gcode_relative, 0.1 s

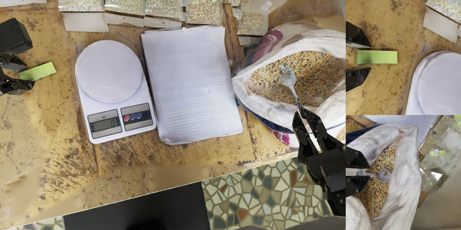R 188 -331 136, 86 -13 -49, 17 -83 54, 13. L 371 274 18, 12 -38 -92, -96 -29 0, 37. Camera 172 160 712, 10 -29 -95, -16 -95 27

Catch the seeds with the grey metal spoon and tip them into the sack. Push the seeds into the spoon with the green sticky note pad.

T1 G91 G1 X-0.2 Y-0.4 Z0.3 A-9.4 B1.8 C4.9 S0.0
T2 G91 G1 X0.2 Y0.0 Z10.7 A0.0 B0.0 C0.0 S41.2
